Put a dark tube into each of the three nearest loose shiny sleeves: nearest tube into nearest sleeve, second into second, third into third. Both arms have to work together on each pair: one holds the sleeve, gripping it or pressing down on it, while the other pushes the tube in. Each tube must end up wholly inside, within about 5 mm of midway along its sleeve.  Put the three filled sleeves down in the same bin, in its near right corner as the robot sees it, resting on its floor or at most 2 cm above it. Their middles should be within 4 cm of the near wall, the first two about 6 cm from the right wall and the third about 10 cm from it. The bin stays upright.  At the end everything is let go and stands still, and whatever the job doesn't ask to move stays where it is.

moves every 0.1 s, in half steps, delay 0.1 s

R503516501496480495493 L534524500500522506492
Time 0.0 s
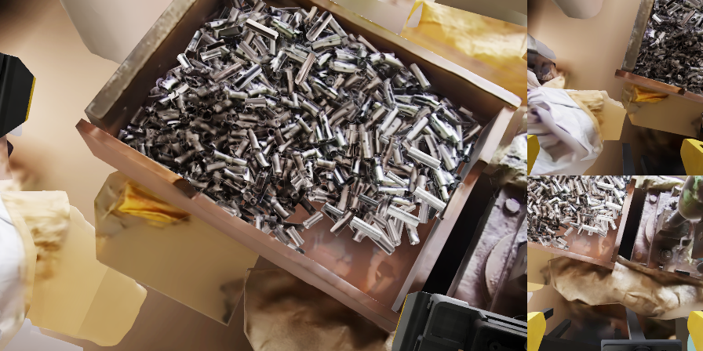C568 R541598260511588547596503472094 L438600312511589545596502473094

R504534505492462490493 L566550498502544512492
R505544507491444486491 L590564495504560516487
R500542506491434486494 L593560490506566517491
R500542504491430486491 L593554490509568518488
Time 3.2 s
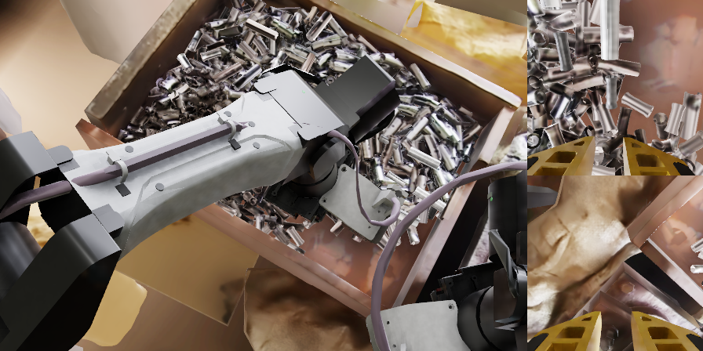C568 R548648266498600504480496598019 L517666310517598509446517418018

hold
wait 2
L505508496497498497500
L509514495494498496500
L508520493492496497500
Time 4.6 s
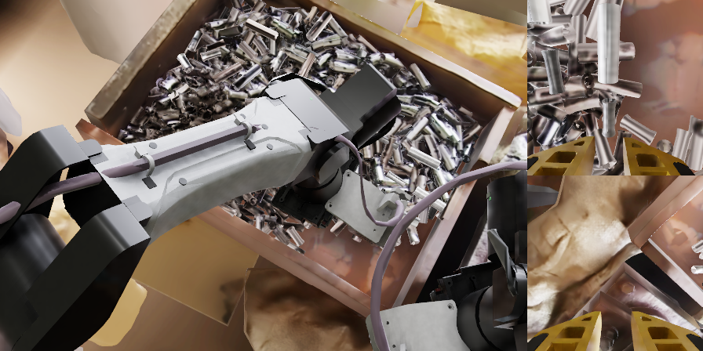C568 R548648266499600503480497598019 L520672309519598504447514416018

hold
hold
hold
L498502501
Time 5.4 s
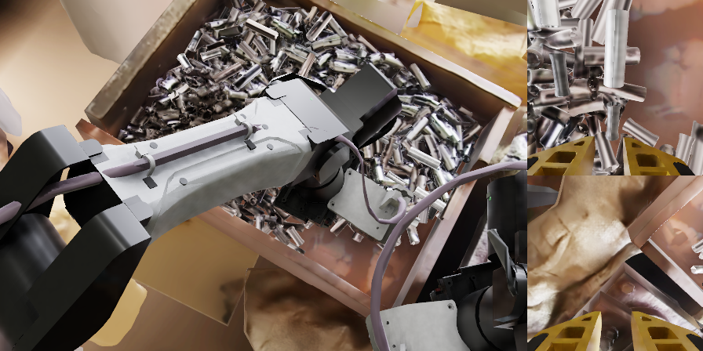C568 R548648266499600503480497598019 L521671309521598505449515415018

L493524498496498506500
L492520497498500505500
L495510498
L496504500
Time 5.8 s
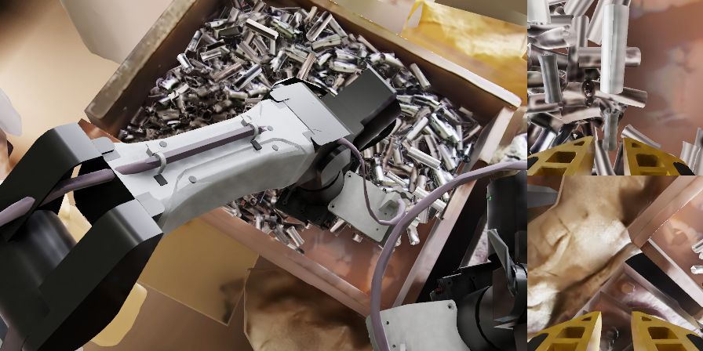C568 R548648266499600503480497598019 L521674309520598504450513415018

L496504500
L496504500
L496504500
L496504500
L496504500
L496504500
L496504500
L496504500
L497504499
L496504500
L497504499
L497504499
L497504499
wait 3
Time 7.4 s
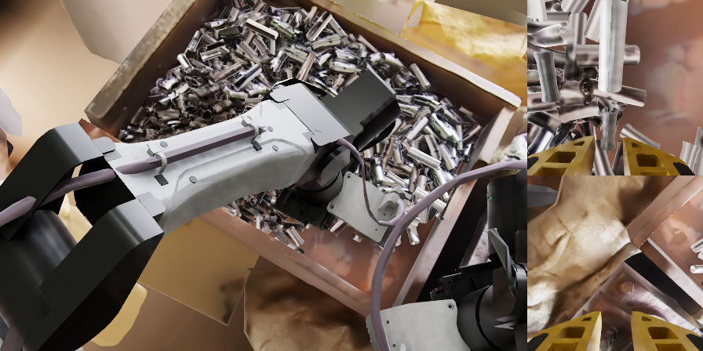C568 R548648266499600503480496598018 L520674309519598504450513414018

hold
hold
hold
L502504499
hold
hold
hold
hold
hold
L499504498
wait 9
L499504498498500501482
L499504498498500501482
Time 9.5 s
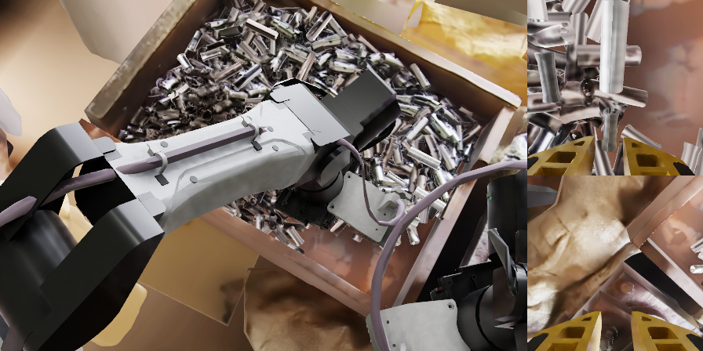C568 R548648266499600503480496598018 L521674310520598504450514415012

L496504495496500501495
L496504495496500501495
L496504495496500501495
L496504495
L496504495
L505484502499500498495
L514466510504500494495
L487446505505498496495
L460426500504498500495
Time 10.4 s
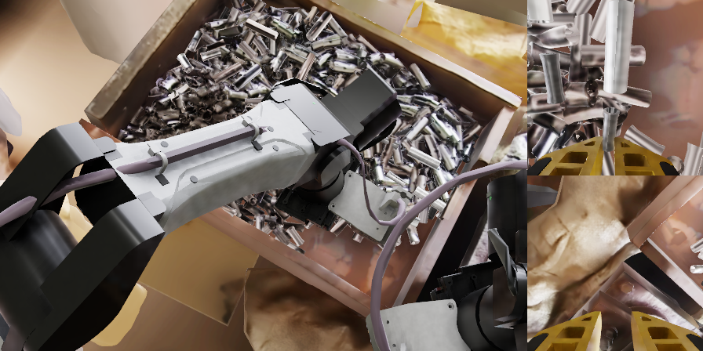C568 R548648266499600503480496598018 L521674310520598505450514415006

L411404513520494497495
L379380536543490488495
R487510527508518499500 L367364555559486482495
R473518553517536500500 L369366554566486483495
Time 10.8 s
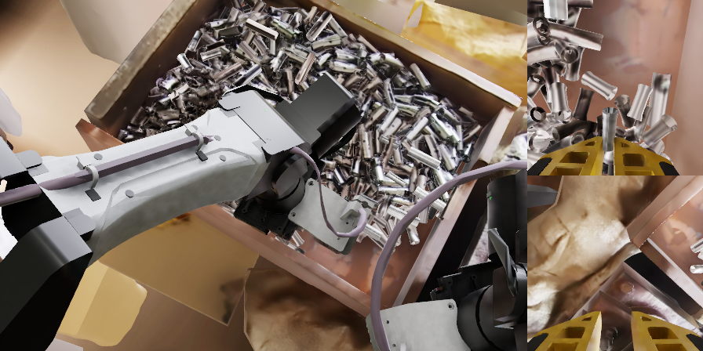C568 R548648267499600505480495598018 L506668308517598510452518414005

R465526565520552501500 L392384531568486487495
R466532558516564502500 L409400513569484491495
R469536553513570501500 L435406497574482491495
R472540549511574502500 L452408486576478492495
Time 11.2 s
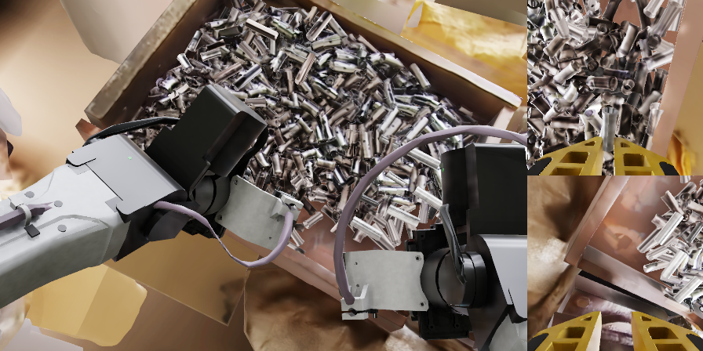C568 R541650281500598521499479598018 L489655310524587543460549422005

R474542549511574502500 L464410473577476490495
R479540551513574501500 L462412474579470487495
R487542544511566500500 L457410476580464485495
R494542541510558498500 L453408477582462484495
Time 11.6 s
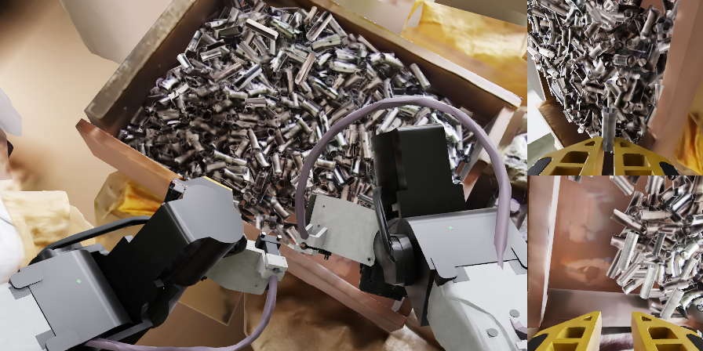C568 R534656292506596529529471591018 L487647303526564573465576446005

R507544529503544497500 L448408475581460482495
R515548522498530494500 L442408473579458483495
R515532511499520496500 L446426487556464489495
R511514506499512496500 L448446498532470499495
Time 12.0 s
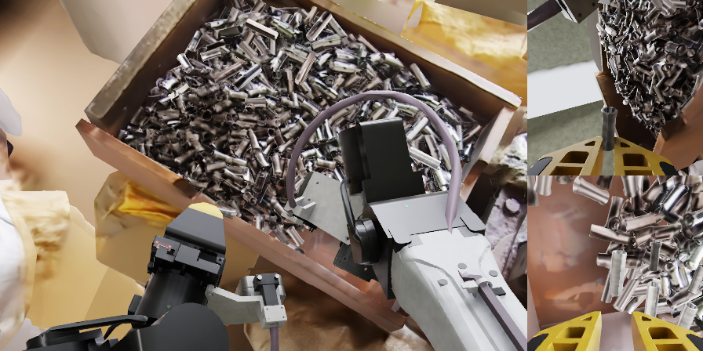C568 R534664297512595528545470584018 L486639296523528593479595477005

R510498503501508497500 L462460506517478500495
R510498503501506497500 L478462504512486493495
R509500501501506497500 L484466504509490490495
R509500501501506497500 L488468502507492491495
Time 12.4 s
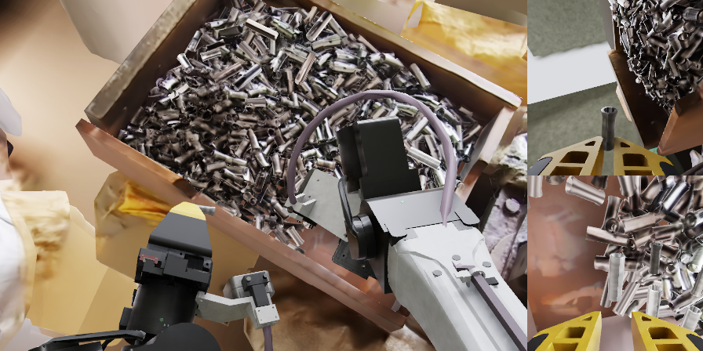C568 R534665297513595527547470583018 L481636296514520597476596483005

R508500499 L493472503505494492495
R506500500 L496480501503496492495
R504502499 L501488502
L503490501
